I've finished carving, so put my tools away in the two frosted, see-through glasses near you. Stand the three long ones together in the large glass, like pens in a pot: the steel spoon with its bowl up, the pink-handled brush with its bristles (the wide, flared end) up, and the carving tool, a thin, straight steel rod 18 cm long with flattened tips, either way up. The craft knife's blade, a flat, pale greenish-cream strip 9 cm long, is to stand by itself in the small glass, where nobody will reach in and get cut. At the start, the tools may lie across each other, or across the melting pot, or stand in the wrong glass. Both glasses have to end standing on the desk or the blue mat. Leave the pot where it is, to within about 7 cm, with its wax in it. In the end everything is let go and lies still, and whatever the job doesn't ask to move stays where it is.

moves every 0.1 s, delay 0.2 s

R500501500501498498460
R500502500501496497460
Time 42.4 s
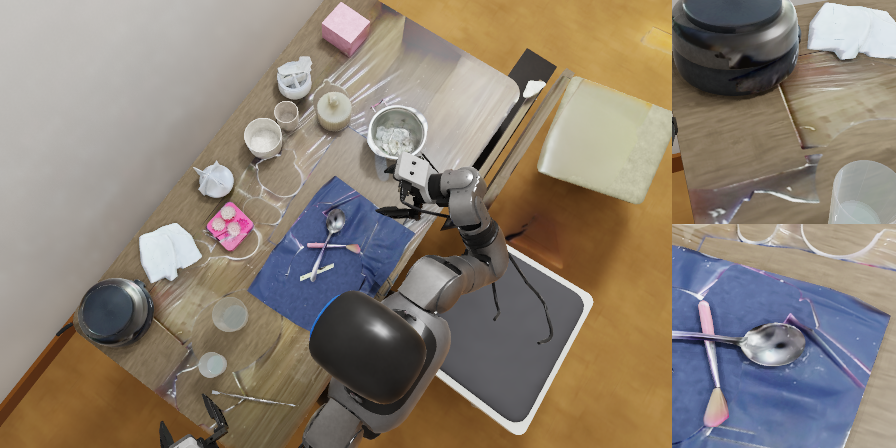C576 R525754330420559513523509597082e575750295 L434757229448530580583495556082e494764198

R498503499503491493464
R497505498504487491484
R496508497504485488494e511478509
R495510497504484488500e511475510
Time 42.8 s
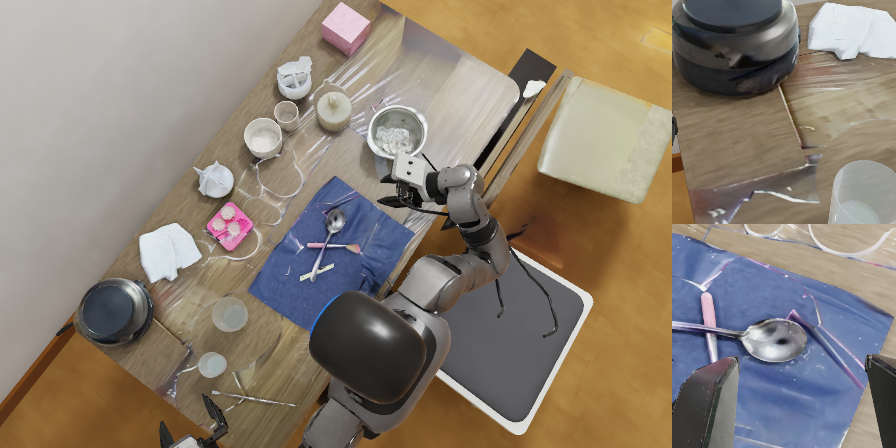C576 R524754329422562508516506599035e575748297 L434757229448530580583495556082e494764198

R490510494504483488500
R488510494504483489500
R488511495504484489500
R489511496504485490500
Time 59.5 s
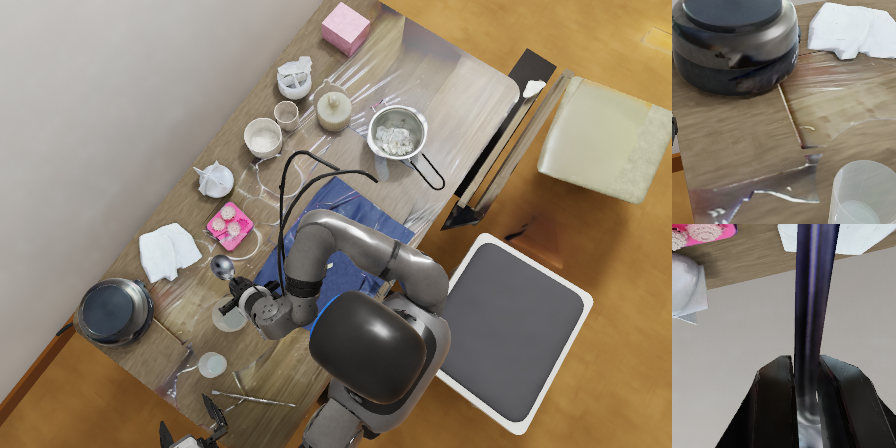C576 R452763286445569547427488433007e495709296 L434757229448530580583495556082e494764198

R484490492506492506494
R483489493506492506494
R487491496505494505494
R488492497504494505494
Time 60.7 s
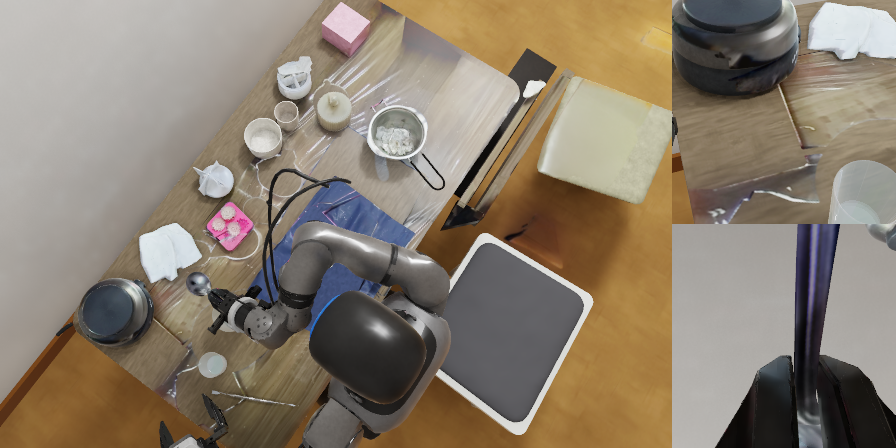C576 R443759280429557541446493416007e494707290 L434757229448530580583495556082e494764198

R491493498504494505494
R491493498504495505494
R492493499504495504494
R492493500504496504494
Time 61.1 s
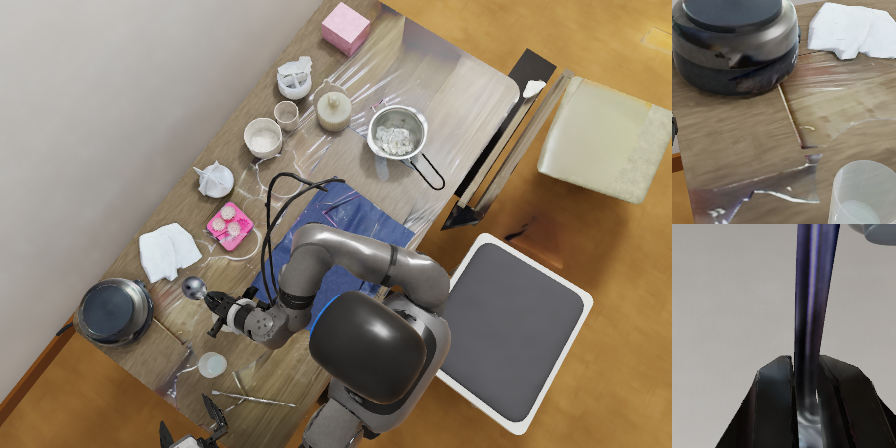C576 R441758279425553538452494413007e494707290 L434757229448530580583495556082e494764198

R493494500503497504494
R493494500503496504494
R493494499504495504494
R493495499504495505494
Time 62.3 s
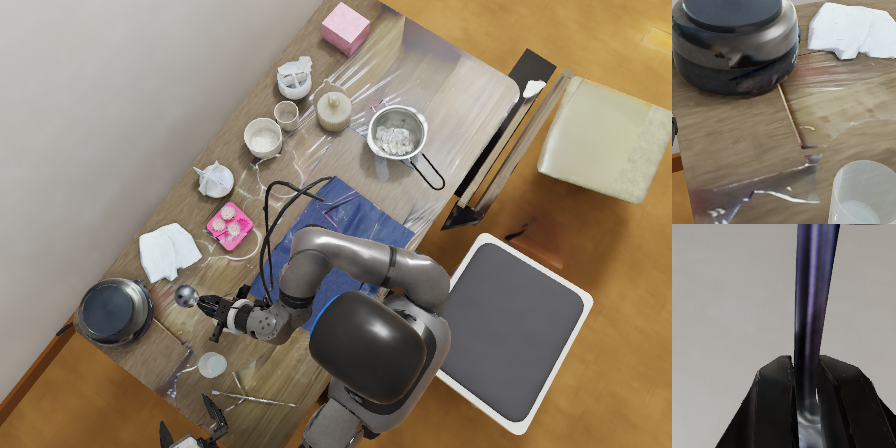C576 R437758276416544530467501406007e493708288 L434757229448530580583495556082e494764198

R497497502
R497497502
R497497502
R498497501
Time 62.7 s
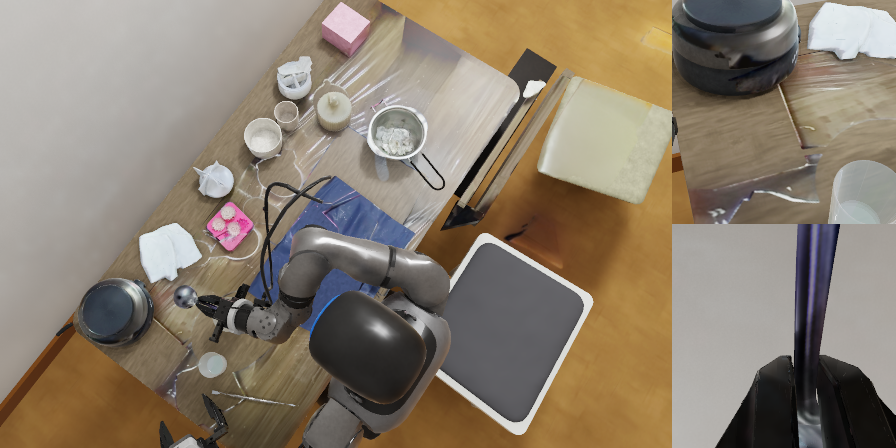C576 R437758276414543529468501405007e493708288 L434757229448530580583495556082e494764198

R499498501
hold
hold
hold
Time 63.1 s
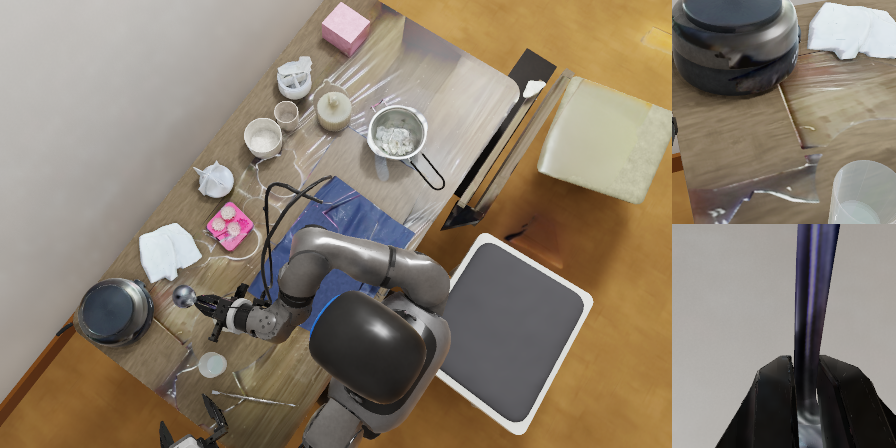C576 R436757276414542529469501405007e493708288 L434757229448530580583495556082e494764198

hold
R501506500
R501512500
R501513500
R501513499
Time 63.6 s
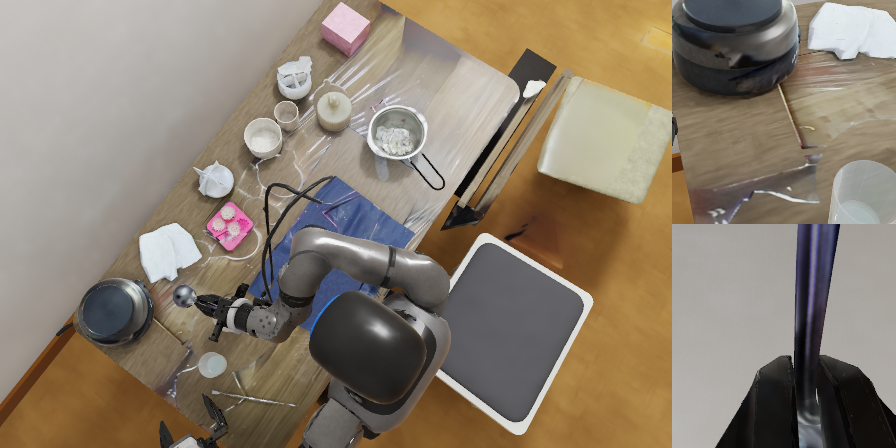C576 R437759276414542529468501405007e493709288 L434757229448530580583495556082e494764198

R502514499
R502515499
R501513499
R500510499
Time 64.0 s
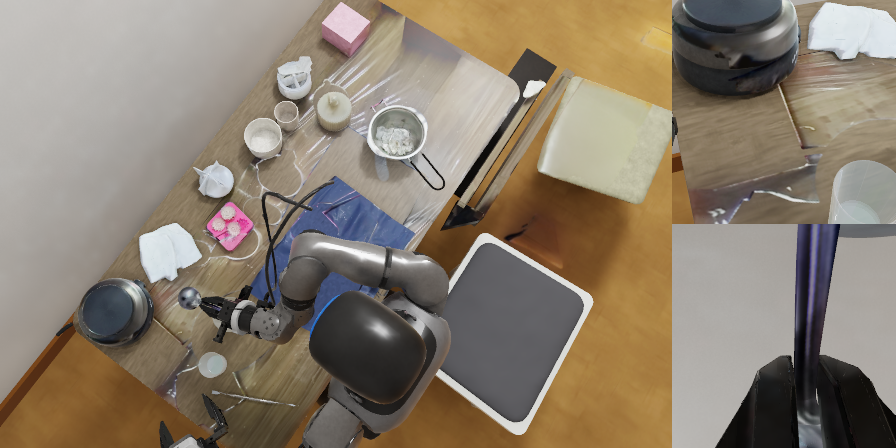C576 R437764276414542529468501405007e493713287 L434757229448530580583495556082e494764198

R500509500
R501509499
R501510499
R501509498
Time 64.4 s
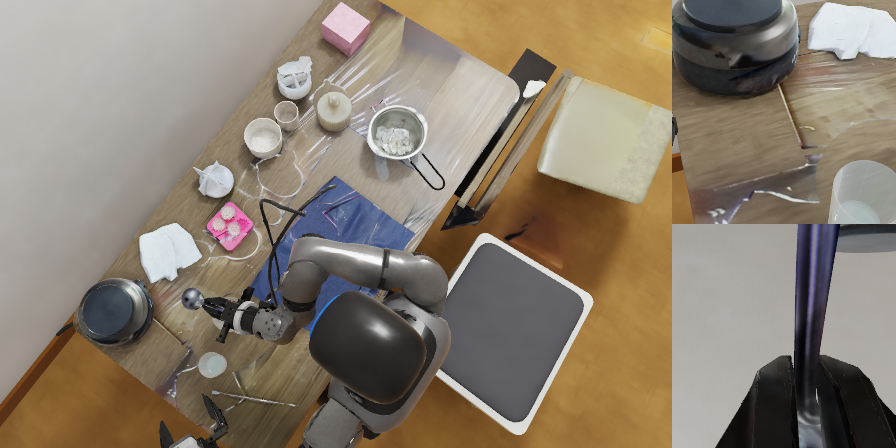C576 R438768276414542529468501405007e492717287 L434757229448530580583495556082e494764198

R501508498
R501507499
R501507499
R501506499
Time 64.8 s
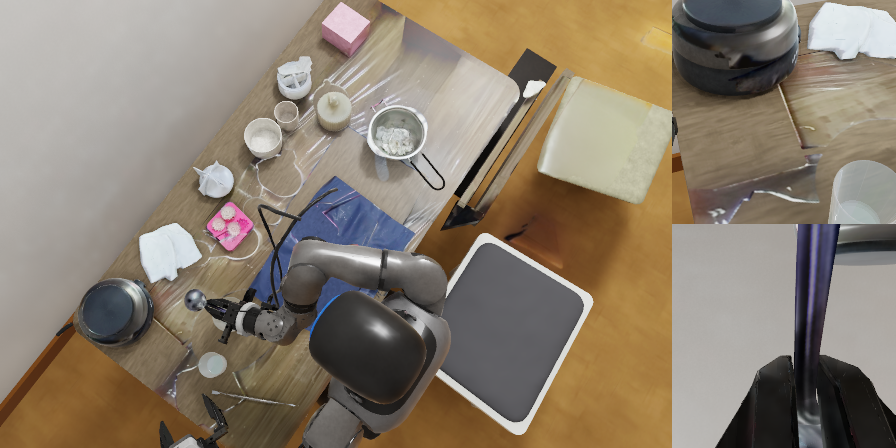C576 R438771276414541529468501405007e492720286 L434757229448530580583495556082e494764198

R501505498
R501505498e501508504
R501505498e501508505
R500505498
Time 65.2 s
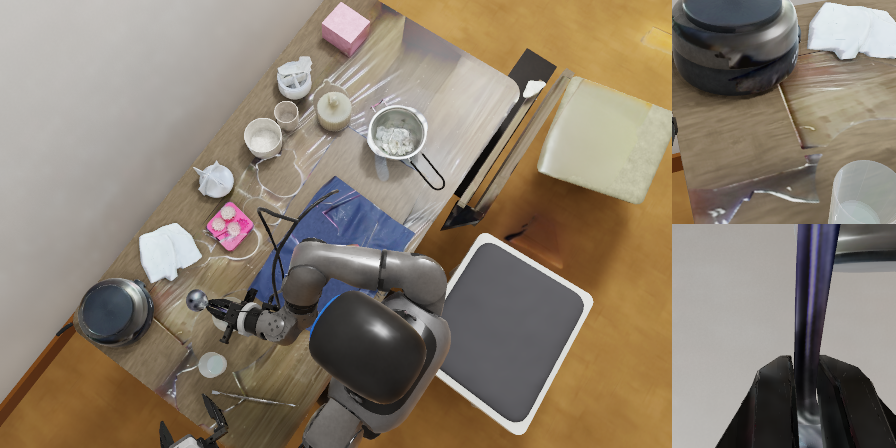C576 R438773276414541529468501405007e492722286 L434757229448530580583495556082e494764198

R499503498
R500504499
R501504498
R502505497
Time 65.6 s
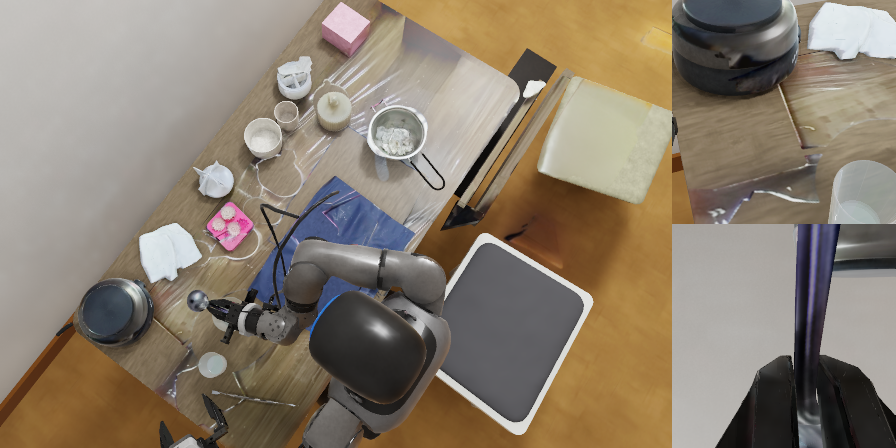C576 R438774276414541529468501405007e493724287 L434757229448530580583495556082e494764198

R502505497
R501505498
R501505498
R501505498
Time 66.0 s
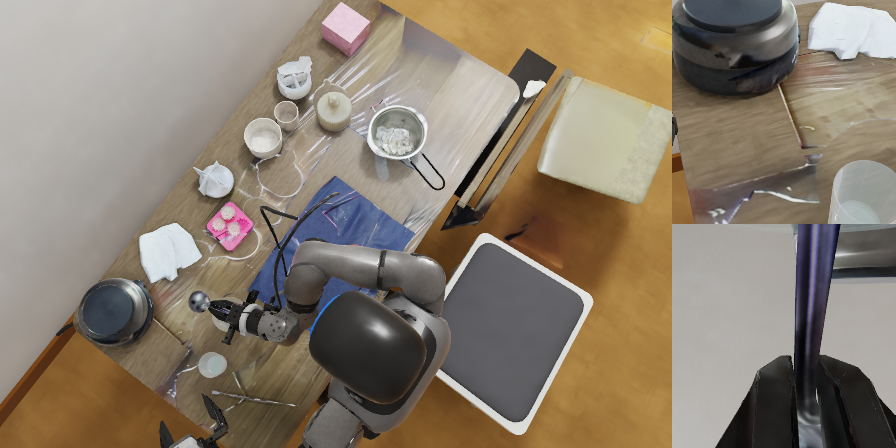C576 R439775276414541529468501405007e493725287 L434757229448530580583495556082e494764198

R501504497
R500502498e502505504
R500501498e501504504
R501501497
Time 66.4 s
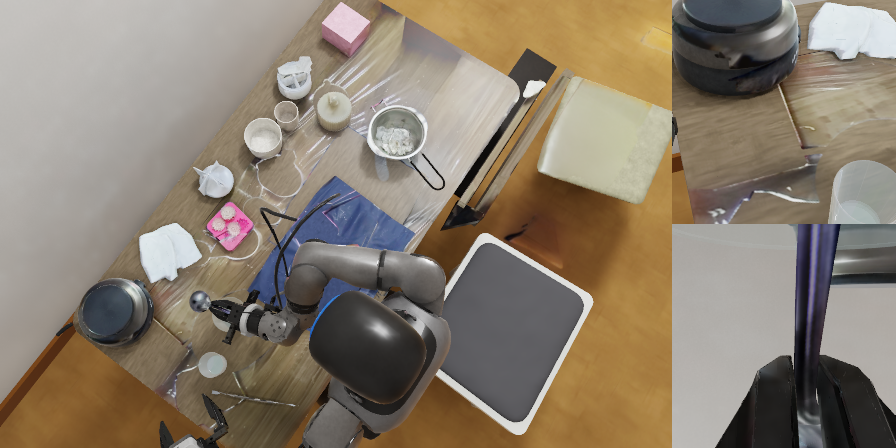C576 R439777276414541530468501405007e493726287 L434757229448530580583495556082e494764198

R500500497
hold
hold
hold
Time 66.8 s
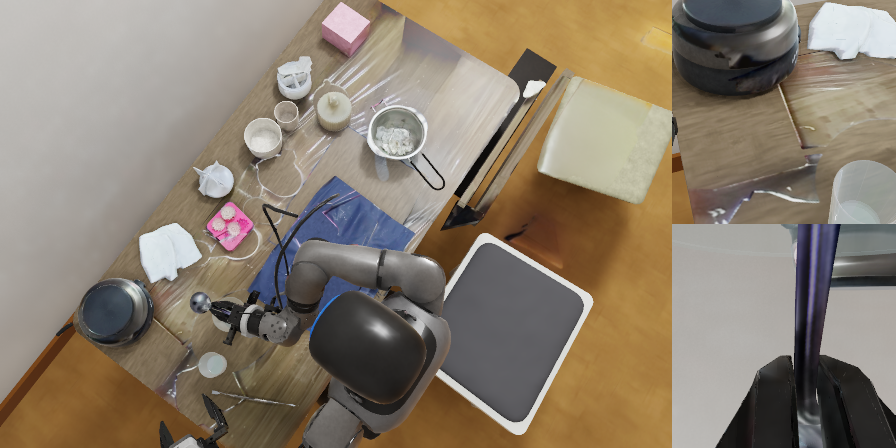C576 R439777276414541529468501405007e493727288 L434757229448530580583495556082e494764198

R500500500500500500526 L501501501499503500460
R500500500500500500526 L501502501498505501460
R504497499500500500519 L503504504495511502462
R508495498 L505505507493515503481
R512492496 L506505509493514502493
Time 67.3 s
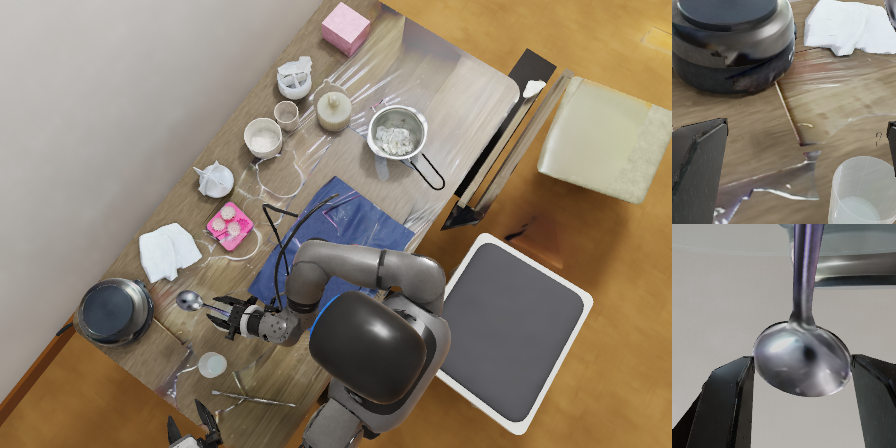C576 R439777275414541529469501405030e493727288 L434757229451531581585496553044e494764197

R514491496 L506505508495511502500e500491488
R515490498 L506505507496509501500e501491488
R515491498 L506502509497509502500
R515491498 L504501509497509502500
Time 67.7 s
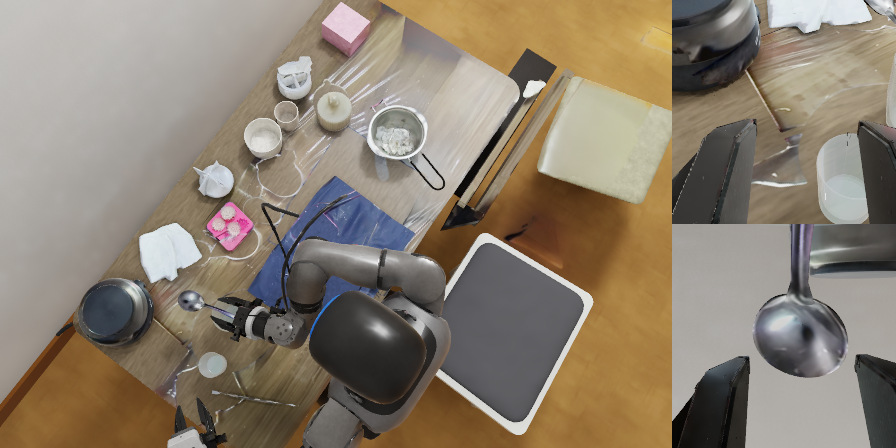C576 R442773274413541529468501405032e493724287 L436759231463537585592502539031e493761194

R511495498e500497503 L503501506498506502500
R510495502e501496506 L503502505498505501500
R511494504 L504502506498505501500e500495494
R514493504 L505503508497506501500e499493493
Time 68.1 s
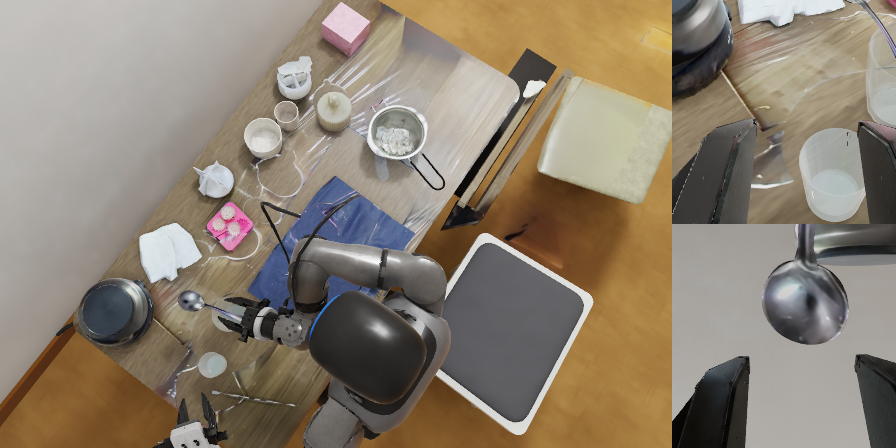C576 R446770274413540530468501405032e493721288 L438760234470540587595505531031e492759192

R514492506 L505501509498506502500
R514492507 L505501509498506502500
R514492507 L505501508497507502500
R512494506 L504501507498506501500
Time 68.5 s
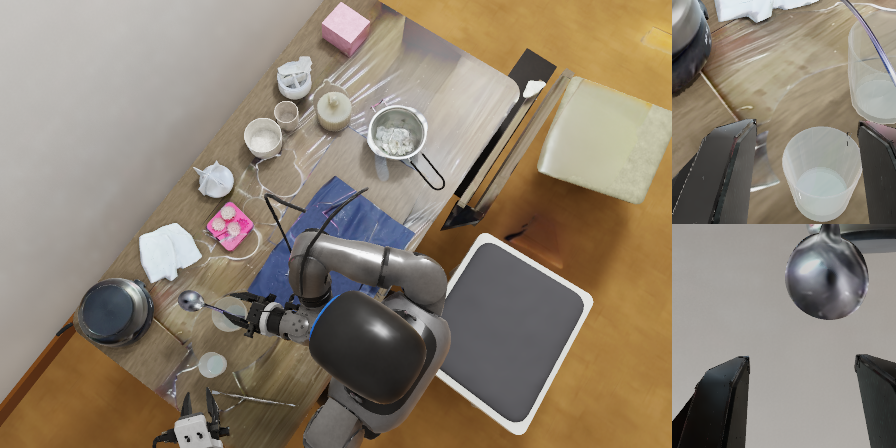C576 R450767276413540529468501405032e493718290 L439761237476542587597506524031e492758191

R511496508 L505502507498505501500
R511496511 L505502508497505502500
R511496513 L506502510497506502500e497494496
R511496513 L506503510497507502500e496494495
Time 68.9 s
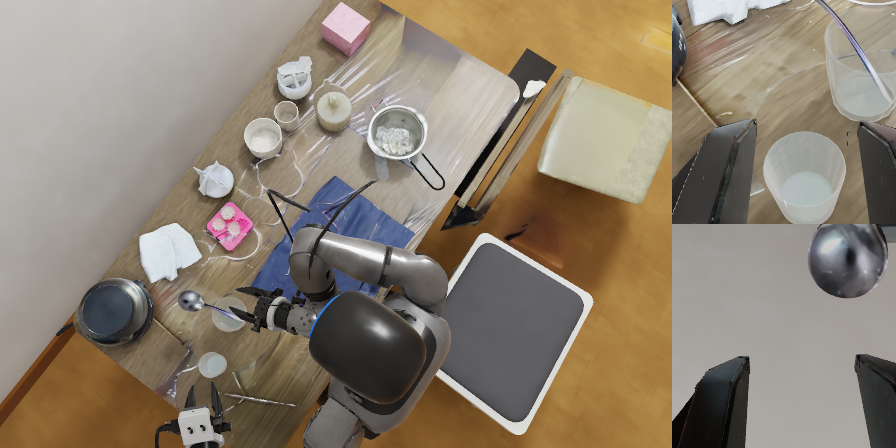C576 R453764279413540529468500405032e493715291 L442762240482544588598507517031e491757190

R511496514 L507502511497507502500
R512496514 L507502511498507502500
R509498510 L504500508498505502500
R509498510e506499517 L504501508498504502500
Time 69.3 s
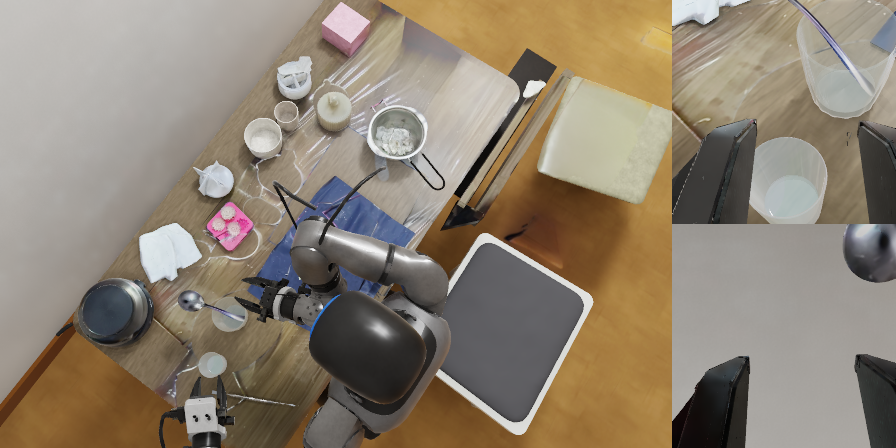C576 R456762283413540529468500405032e494713294 L444764243488548587599509508031e490756189

R509498512e509500522 L504502509497505502500
R511498513 L506503511497506502500
R511498509500498498500 L506503511497506502500
R512499511 L507503512497506502500
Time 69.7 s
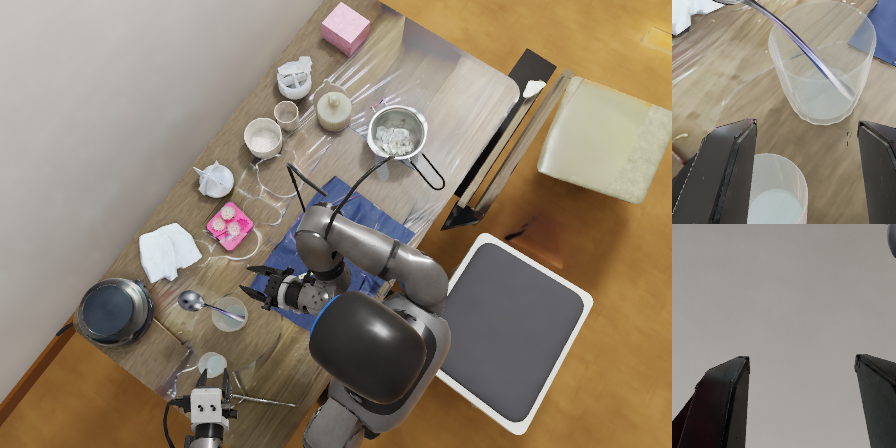C576 R458760288413539531467500406032e496712299 L447765246494550586599510501031e489755190

R512498513e515499524 L506503512497506503500
R509499509e515502524 L503502508498504502500
R509499508 L503502508498504502500
R509499503500497498500 L505502510497505502500
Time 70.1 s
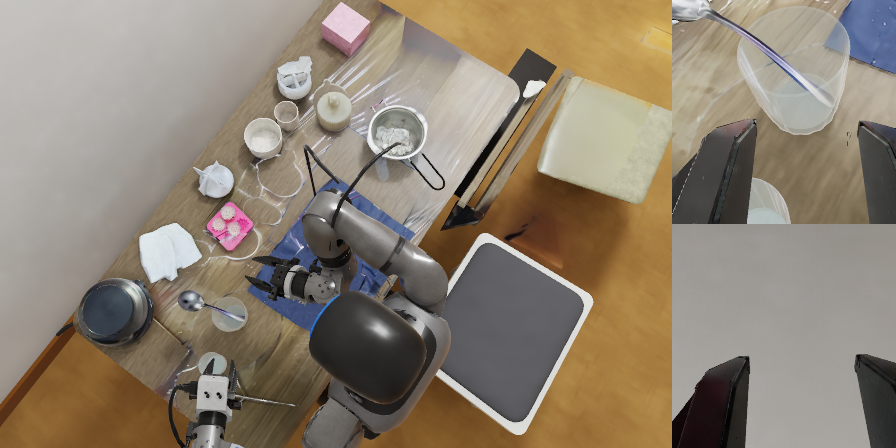C576 R461758293414539531466500406032e499710305 L449766250500553585599511493031e487755190

R511498509 L506502512497506503500
R511499511e521499522 L507503512497506502500
R511498512e525500524 L506504512497505502500
R511499509500498498500 L506504512497506502500
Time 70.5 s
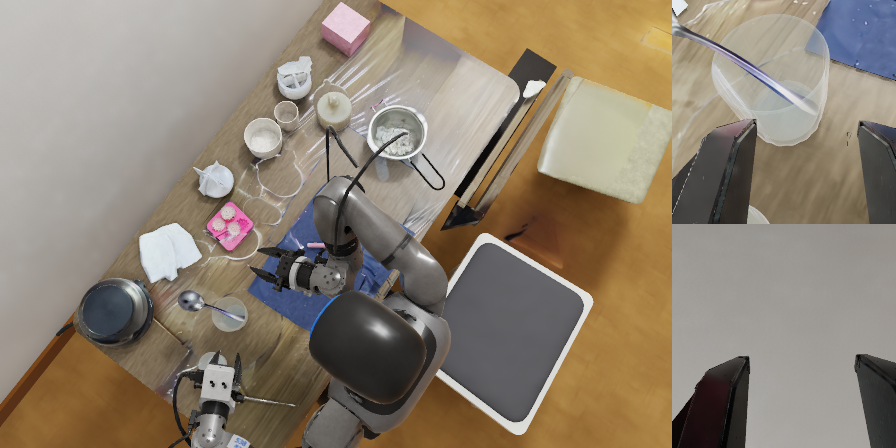C576 R463757297414539531466501406032e504710311 L452767254505556583598512486031e485755191

R507499501500496498500 L504502509498504502500
R508501503499497498500 L504502509498504502500
R509500508e524500515 L505503510497504502500
R511499511e530500517 L506503512497505502500
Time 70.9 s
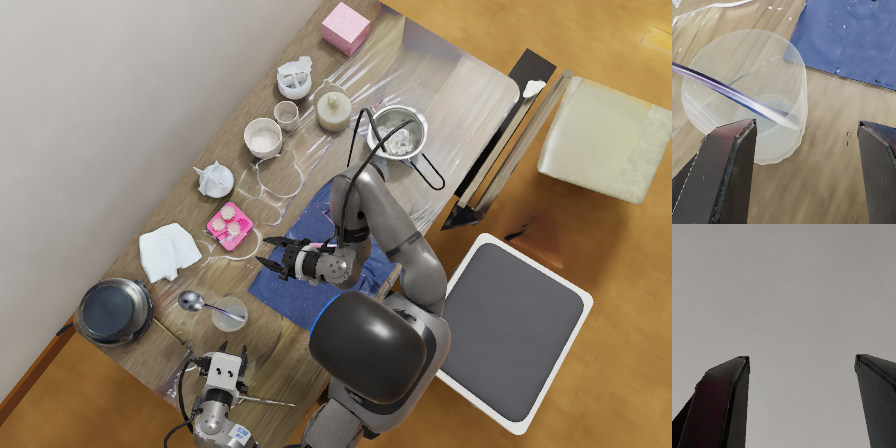C576 R466756301414539531467501406032e512709317 L455769258511558581597513478031e482755193

R510499509 L506504513497506502500
R509498504499496498500 L506504513497506502500
R510499507499498498500 L506504513496506503500
R509501505499499498500e524501508 L503503508497503502500
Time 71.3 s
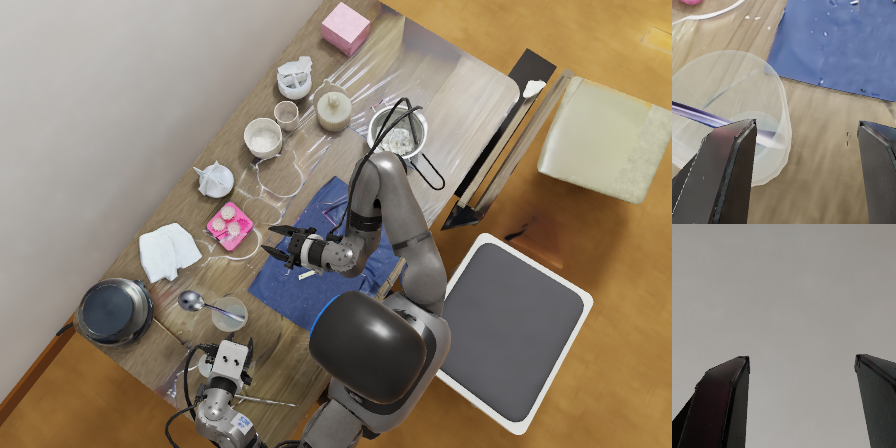C576 R469754307414539532466502406032e521708322 L458770262516561578595513471031e479755194

R508502505499499498500e527503508 L504503508498504502500
R508500507 L504503510498504502500
R507497505499497499500 L505503513497506503500
R509499507498498498500 L505504513497505502500
